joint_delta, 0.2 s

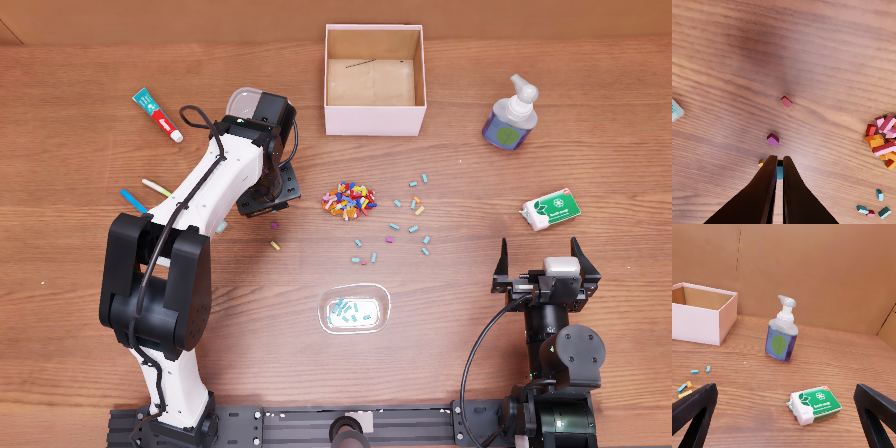R joints -3 1 0 -5 2 -12, 242 -269 178, 99 -9 -10, -7 -98 21, 91. L joints -17 115 84 -58 0 -34, 362 139 67, 3 -1 -100, 30 -96 2, 5. Camera 24 31 909, 34 0 -94, -2 -100 0

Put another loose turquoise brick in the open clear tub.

L463455462490502523498
